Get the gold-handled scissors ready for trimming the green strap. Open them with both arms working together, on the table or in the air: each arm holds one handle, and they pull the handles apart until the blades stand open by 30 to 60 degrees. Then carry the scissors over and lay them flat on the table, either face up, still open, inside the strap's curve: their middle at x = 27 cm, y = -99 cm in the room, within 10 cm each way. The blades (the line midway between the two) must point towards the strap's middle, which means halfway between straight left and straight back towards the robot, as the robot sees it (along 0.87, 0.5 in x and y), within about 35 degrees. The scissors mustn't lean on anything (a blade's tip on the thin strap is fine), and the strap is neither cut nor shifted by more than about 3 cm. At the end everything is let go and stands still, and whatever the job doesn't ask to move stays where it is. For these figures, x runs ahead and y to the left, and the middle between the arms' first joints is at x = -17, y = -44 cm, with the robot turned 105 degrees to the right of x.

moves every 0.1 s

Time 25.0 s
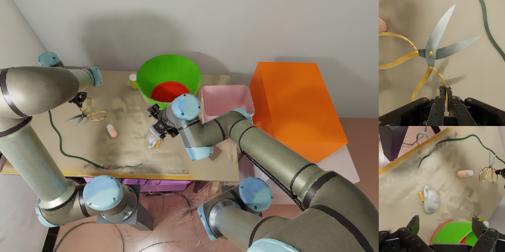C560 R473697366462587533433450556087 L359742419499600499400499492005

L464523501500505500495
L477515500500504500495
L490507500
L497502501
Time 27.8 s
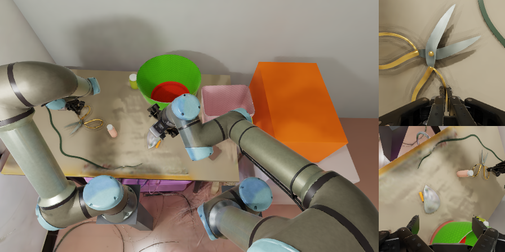C560 R473697366462587533433450556087 L351759419499600500400499496005

L500503499
L500504499
L500503499
L500503499
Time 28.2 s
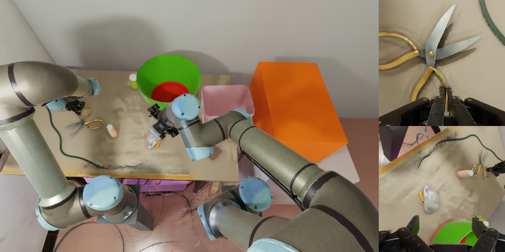C560 R473697366462587533433450556087 L351760419499600499400499496005

L500503499
L500504499
L500504499
L500504499
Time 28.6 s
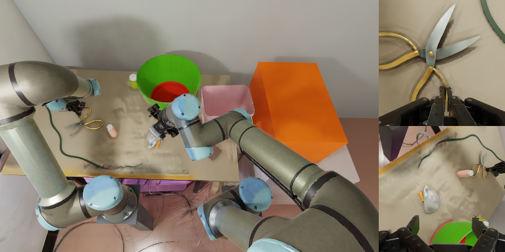C560 R473697366462587533433450556087 L351761419499600499400499496005

L500503499
L500502499
hold
hold
hold
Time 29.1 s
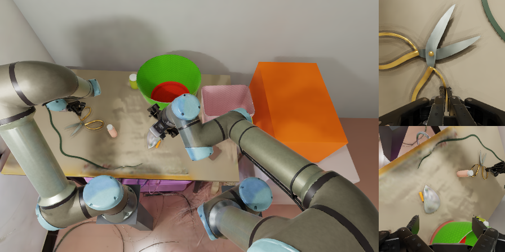C560 R473697366462587533433450556087 L351762419499600499400499496005

L500500499500499500517
L500500499500499500517
L500500500500500500517
L500500500500500500505
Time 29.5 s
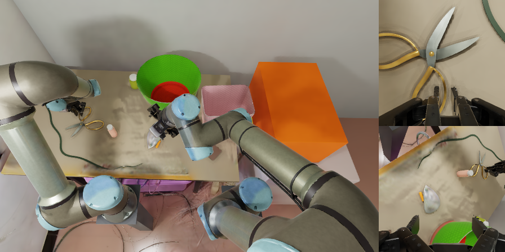C560 R473697366462587533433450556087 L351762419499600499400499496022

hold
hold
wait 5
L500494500
L500488500
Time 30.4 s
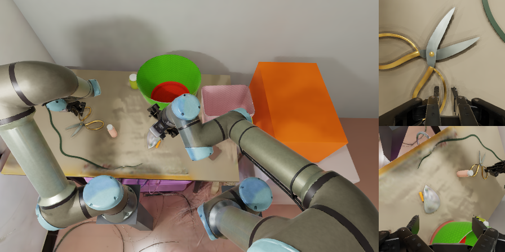C560 R473697366462587533433450556087 L351761418499600499400499496022

L500482501
L500484501
L500485501501500500540
L500484501500500500540
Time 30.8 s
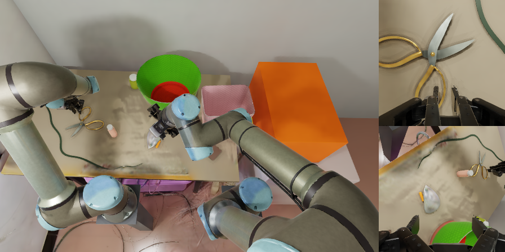C560 R473697366462587533433450556087 L351756419499600499400499496030

L500482500500500500540
L500484500500500500540
L500484500501500500539
L500484500500500500526
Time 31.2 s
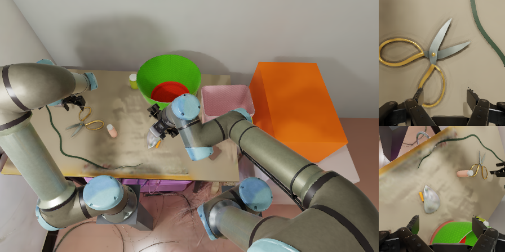C560 R473697366462587533433450556087 L351751418499600499400499495080

L500482500500500500514
L500482501
L500482501
L500486501
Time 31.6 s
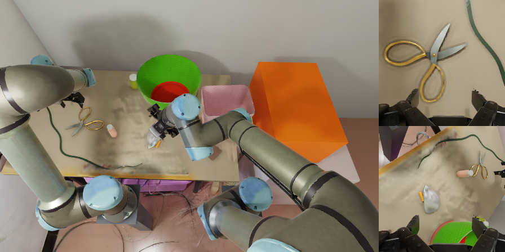C560 R473697366462587533433450556087 L351745418499600499400499495088

L500492501
L500497501
hold
hold
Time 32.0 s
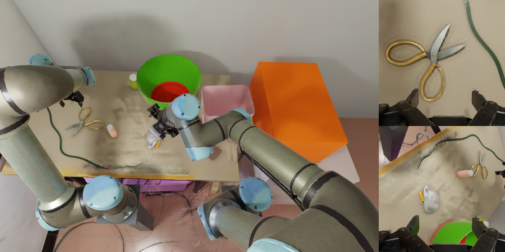C560 R473697366462587533433450556087 L351744418499600499400499495088

hold
hold
hold
hold
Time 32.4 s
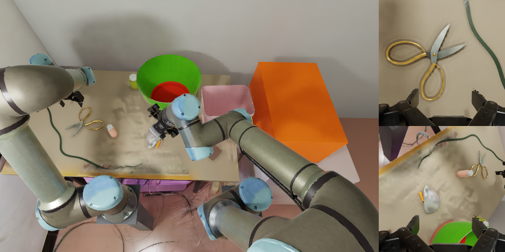C560 R473697366462587533433450556087 L351743419499600499400499495088

hold
hold
hold
hold
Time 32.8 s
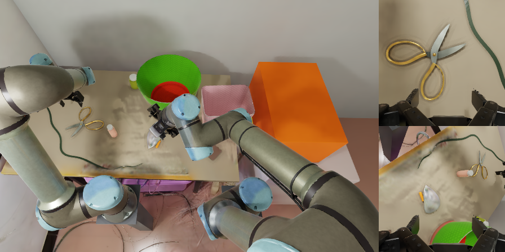C560 R473697366462587533433450556087 L351743419499600499400499496088

hold
hold
hold
hold
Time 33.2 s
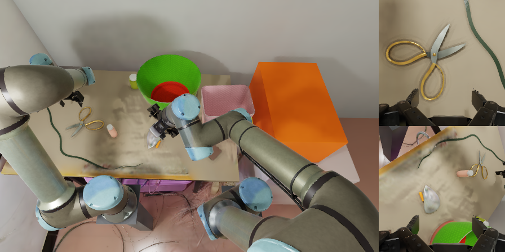C560 R473697366462587533433450556087 L351743419499600499400499496088

done
